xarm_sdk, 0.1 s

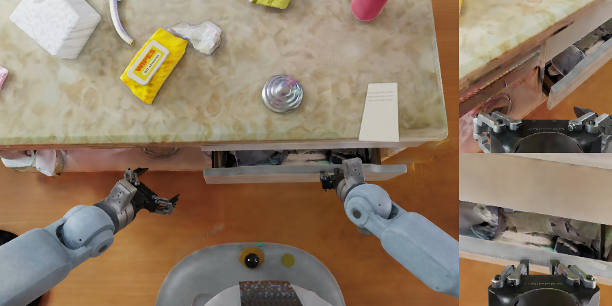R 372 -230 207, 41 8 -91, 17 -98 0, 30. L 333 217 336, 44 -37 -82, -64 -77 1, 103. Camera 171 54 1426, 21 0 -98, -2 -100 0
right.set_servo_cartesian([372.4, -230.0, 206.8, -179.8, -24.8, 10.0])
right.set_gripper_position(249)
left.set_servo_cartesian([332.6, 216.8, 336.2, 179.6, -35.1, -39.8])
left.set_gripper_position(848)

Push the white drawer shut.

right.set_servo_cartesian([382.9, -230.4, 207.8, -179.9, -25.1, 9.9])
right.set_gripper_position(251)
left.set_servo_cartesian([332.5, 216.7, 336.1, 179.6, -35.1, -39.8])
